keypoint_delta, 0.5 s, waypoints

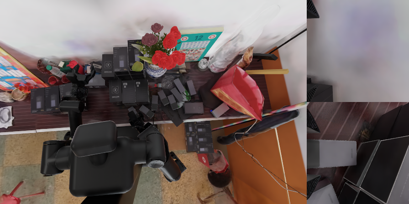R -150 1163 60, -27 86 43, 85 0 53, 72. L -489 961 431, 6 26 96, 100 1 -6, 103. Camera 1216, 0 99 15, 100 0 0

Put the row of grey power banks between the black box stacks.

R492521511534499521467499480
